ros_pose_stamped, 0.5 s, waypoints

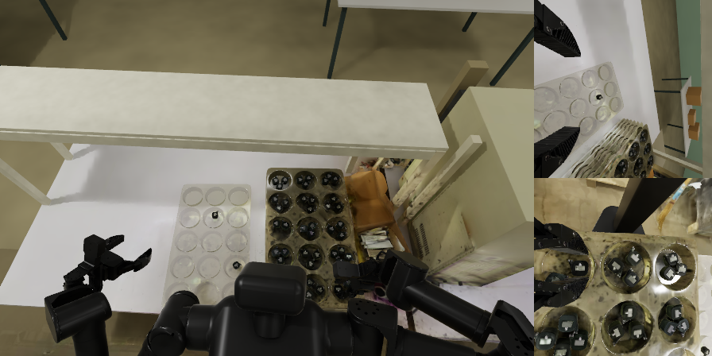R 184 -251 246, -4 34 -94, 100 3 -3, 37. L 262 445 389, 76 -31 -56, -37 -93 2, 105. Camera -86 7 1371, 54 2 -84, 5 -100 1
right_pose: {position: {x: 0.1842, y: -0.2506, z: 0.2455}, orientation: {x: -0.687, y: -0.705, z: -0.110, w: 0.134}}
right_gripper: {position: 0.0368}
left_pose: {position: {x: 0.2625, y: 0.4453, z: 0.3889}, orientation: {x: 0.870, y: -0.159, z: 0.457, w: 0.097}}
left_gripper: {position: 0.1052}

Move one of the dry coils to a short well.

right_pose: {position: {x: 0.2194, y: -0.2567, z: 0.2769}, orientation: {x: -0.519, y: -0.837, z: -0.087, w: 0.152}}
right_gripper: {position: 0.0370}
